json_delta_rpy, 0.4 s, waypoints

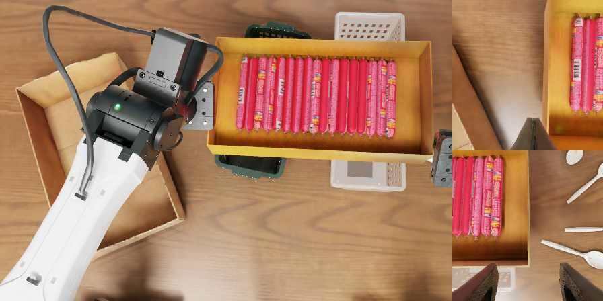R 297 -270 241, 55 -4 -83, -6 -100 0, 45. L 371 116 224, 43 -4 -90, -4 -100 3, 0. Camera 144 -3 875, 21 9 -97, 2 -100 -9

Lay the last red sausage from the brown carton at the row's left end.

{"right": {"position": {"x": -0.1, "y": 0.0, "z": -0.1}}, "left": {"position": {"x": -42.8, "y": 57.3, "z": 11.5}, "rotation": {"roll": 1.1, "pitch": -5.3, "yaw": -0.4}}}
